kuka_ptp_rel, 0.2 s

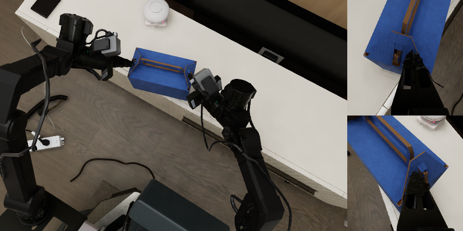R joints 40 140 -144 17 13 -30, 509 123 162, 38 83 -41, 91 -41 1, 0. L joints 15 99 -72 3 -56 50, 455 296 158, 47 -68 -57, -82 -57 -1, 0. Camera 277 43 869, 15 9 -98, 51 -86 0

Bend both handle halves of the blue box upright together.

R: PTP_REL {A1 -0.09, A2 -0.54, A3 1.17, A4 -0.73, A5 0.08, A6 -0.06}
L: PTP_REL {A1 3.01, A2 -0.17, A3 -1.88, A4 4.72, A5 -2.74, A6 3.03}
